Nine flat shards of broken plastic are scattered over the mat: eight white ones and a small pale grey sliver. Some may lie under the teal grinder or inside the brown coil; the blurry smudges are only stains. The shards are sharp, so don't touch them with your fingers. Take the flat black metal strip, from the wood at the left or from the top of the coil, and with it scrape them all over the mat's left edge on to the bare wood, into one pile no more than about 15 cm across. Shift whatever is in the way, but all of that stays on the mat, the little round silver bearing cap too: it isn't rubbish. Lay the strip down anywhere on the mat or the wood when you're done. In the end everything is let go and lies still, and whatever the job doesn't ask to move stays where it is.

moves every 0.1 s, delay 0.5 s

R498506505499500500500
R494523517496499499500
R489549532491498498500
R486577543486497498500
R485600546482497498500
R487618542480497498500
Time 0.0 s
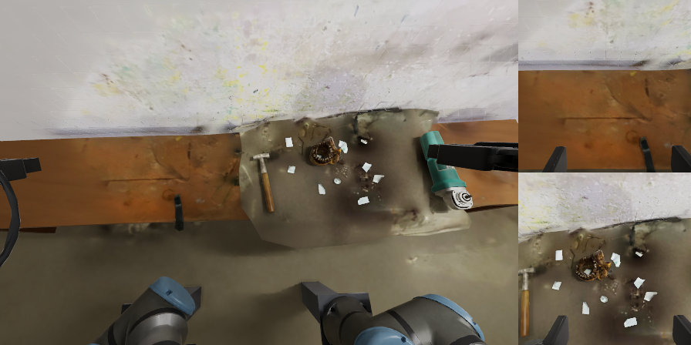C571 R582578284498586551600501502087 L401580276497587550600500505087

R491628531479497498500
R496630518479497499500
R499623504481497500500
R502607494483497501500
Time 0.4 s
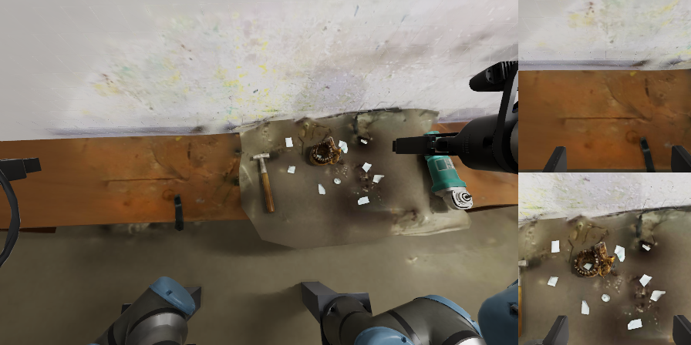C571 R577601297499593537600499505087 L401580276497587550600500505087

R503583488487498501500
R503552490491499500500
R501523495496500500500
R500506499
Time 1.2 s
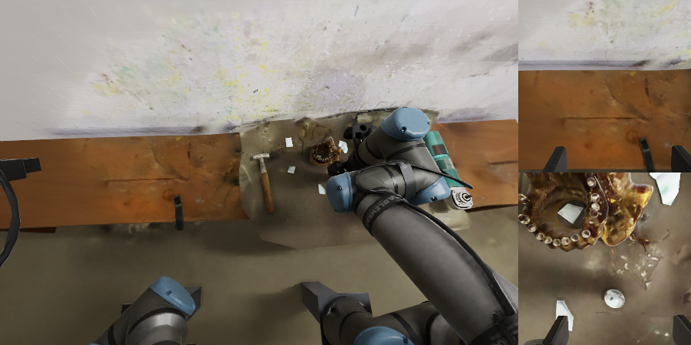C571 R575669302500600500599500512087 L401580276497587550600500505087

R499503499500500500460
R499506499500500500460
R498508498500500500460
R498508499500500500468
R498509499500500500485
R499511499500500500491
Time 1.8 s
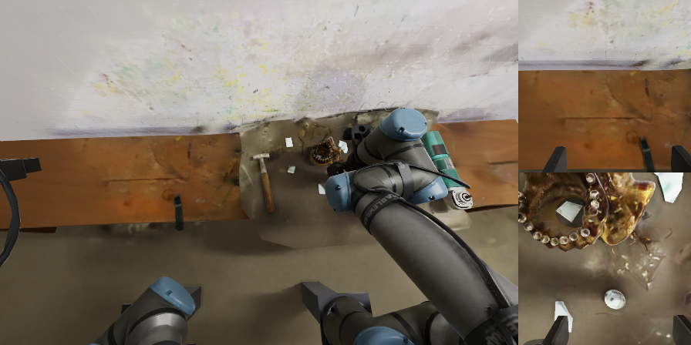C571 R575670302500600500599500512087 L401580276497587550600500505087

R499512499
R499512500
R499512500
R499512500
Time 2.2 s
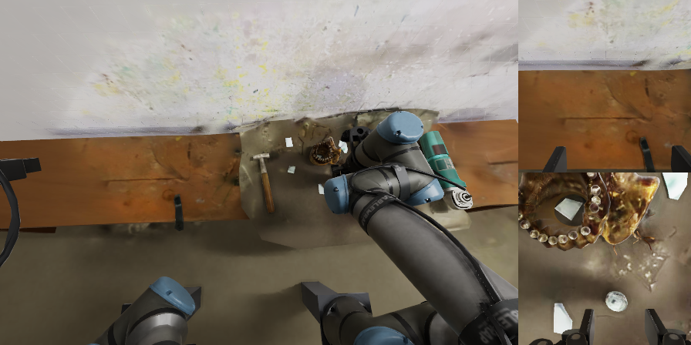C571 R575672301500600500599500511038 L401580276497587550600500505087

R499512499
R499511500
R500508500
R500506500
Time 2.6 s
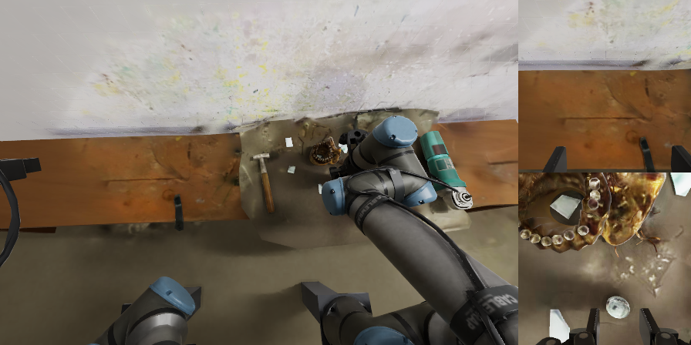C571 R574677301500600500599500511037 L401580276497587550600500505087

R500505499
R500504499
hold
hold
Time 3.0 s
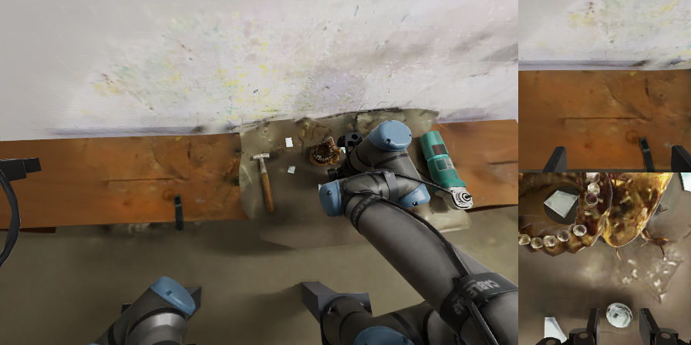C571 R574681301500600500599500511037 L401580276497587550600500505087

hold
R500500500500500500462
R500500500500500500462
R500500500500500500463
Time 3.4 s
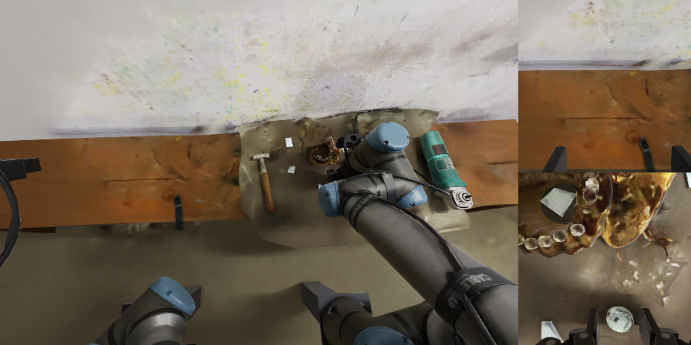C571 R574682301500600500599500511037 L401580276497587550600500505087

R500500500500500500477
R500498500500500500477
R500496500500500500477
R500492500
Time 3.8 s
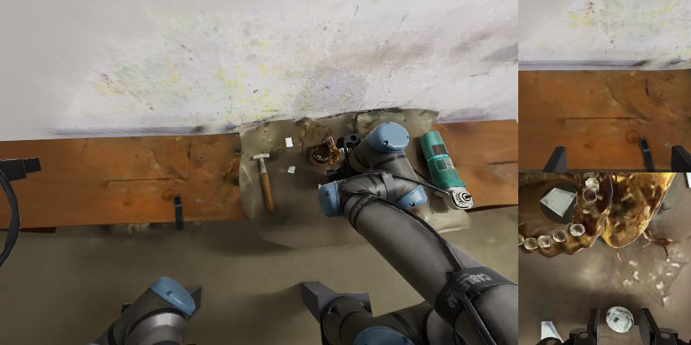C571 R574682301500600500599500511023 L401580276497587550600500505087

R499489501
R499487502
R499487502
R500487502
R500487501
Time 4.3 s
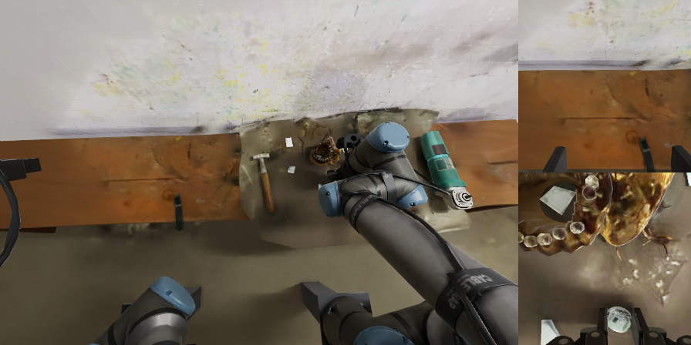C571 R574681301500600499599500511023 L401580276497587550600500505087

R500491501
R500495501
R500498501
R500498501
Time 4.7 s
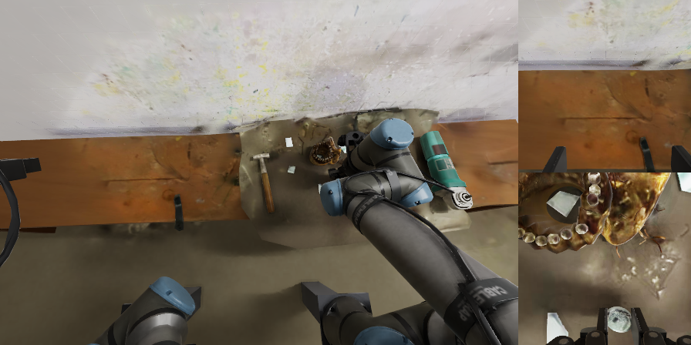C571 R574677301500600500599500511023 L401580276497587550600500505087

hold
hold
hold
hold
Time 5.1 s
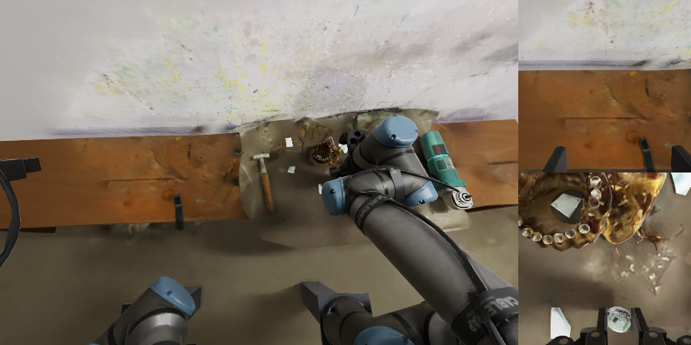C571 R574675301500600500599500511023 L401580276497587550600500505087

R491500496500497500490
R469499485500488500490
R442500468500477500490
R426500453500468500490
R428502445500466500490
R442503448500470500490
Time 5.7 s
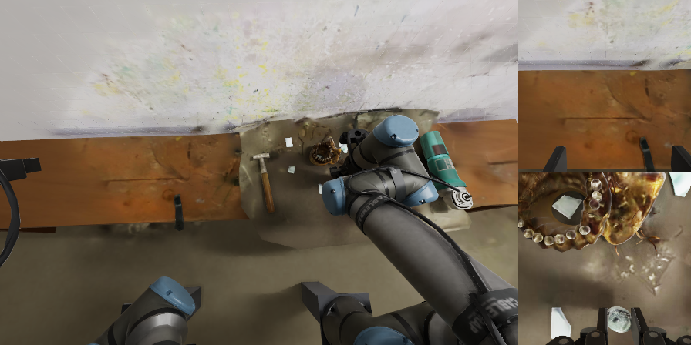C571 R574675301500600500599500512023 L401580276497587550600500505087

R464503463500479500490
R484502482500490500490
R496501495
hold
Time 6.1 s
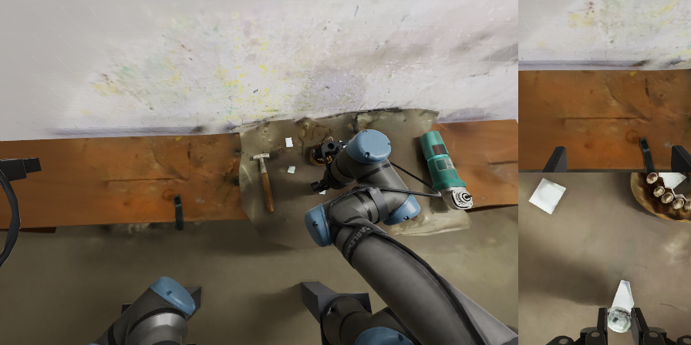C571 R552675286500600500590500544023 L401580276497587550600500505087

hold
hold
R500506499
R500511500
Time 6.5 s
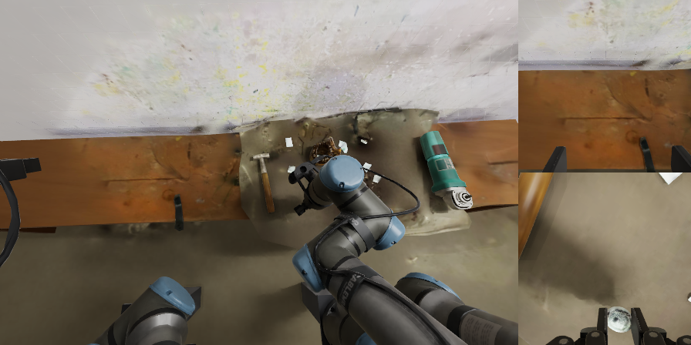C571 R543675277500600500580500560023 L401580276497587550600500505087

R501510500
R501509500
R501509500
R500511500
R500508500
R501506499
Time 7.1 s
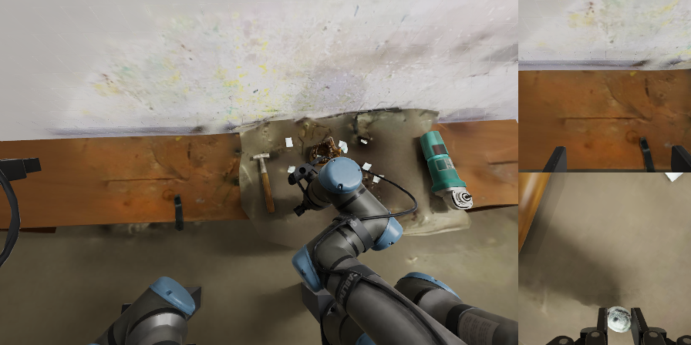C571 R543678277500600500580500560023 L401580276497587550600500505087

R501504499
R501502499
R500501500500500500515
R500500500500500500515
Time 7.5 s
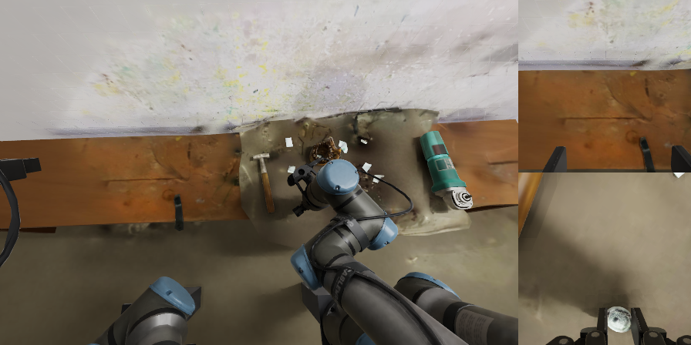C571 R543681277500600500580500560023 L401580276497587550600500505087

R500500500500500500515
R500500500500500499509
R500495500
R500490500
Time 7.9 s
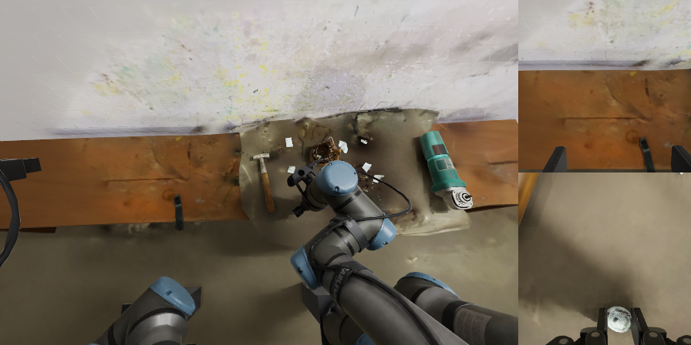C571 R543682277500600500580500560023 L401580276497587550600500505087

R500485501
R499485501
R499485501
R499486501
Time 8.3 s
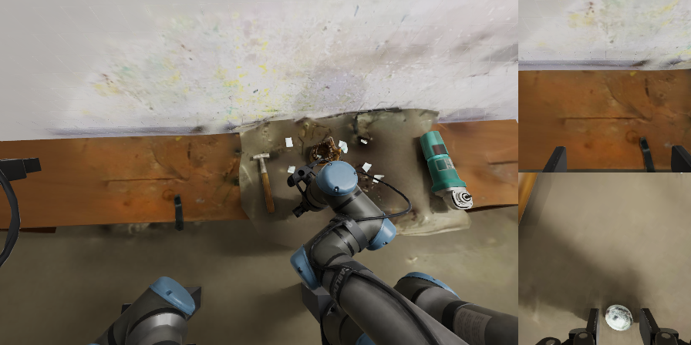C571 R543682277501600500580500560038 L401580276497587550600500505087

R500491501
R500496501
hold
hold
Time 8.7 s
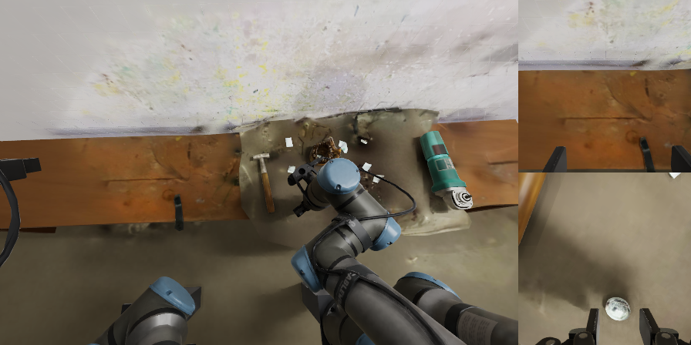C571 R543676277501600500580500560038 L401580276497587550600500505087

R495497506500502501500
R482492521500507501500
R464487541500514500500
R448484558500520500500
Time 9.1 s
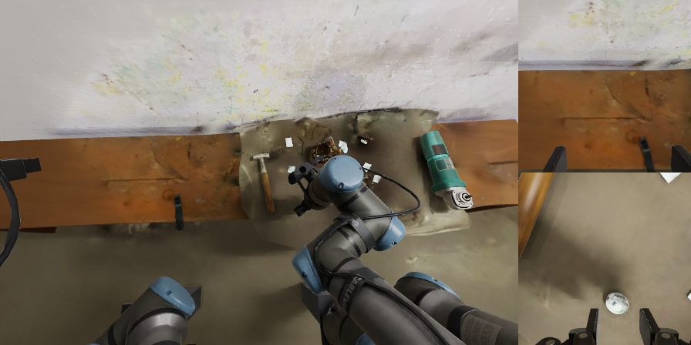C571 R543674277501600500580500560038 L401580276497587550600500505087

R438485566500523500500
R435488568500524500500
R439493562499522500500
R449497550499519500500
R467499531500512500500
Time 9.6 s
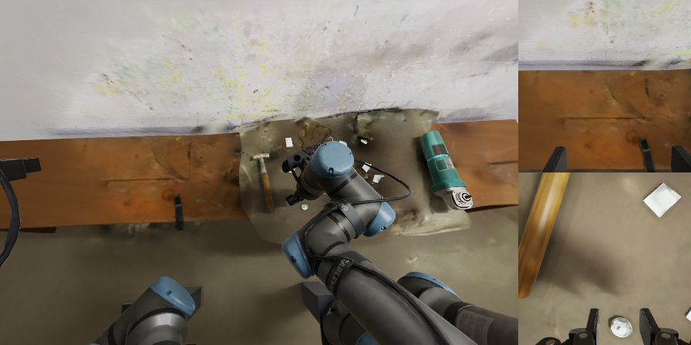C571 R532670289500600500588500548038 L401580276497587550600500505087

R484501513500506499500
R496501503
hold
hold
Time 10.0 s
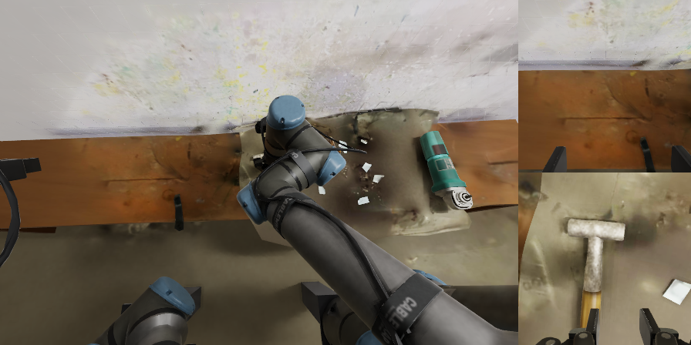C571 R510667311500600500598500521038 L401580276497587550600500505087

hold
hold
hold
hold
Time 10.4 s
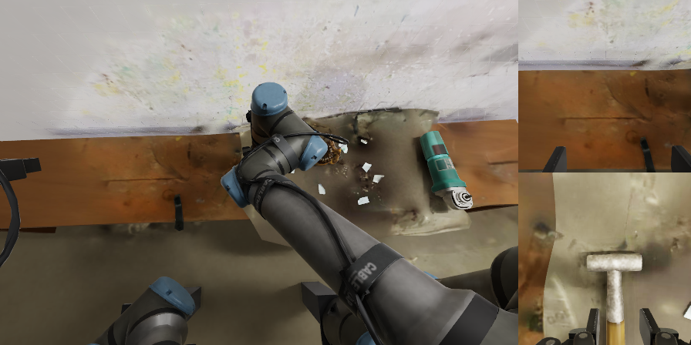C571 R506667314500600500599500516038 L401580276497587550600500505087

R500504499
R501507498
R501510497
R502511497
R501511497
R501511497
R501512497
R501513498
R501513499
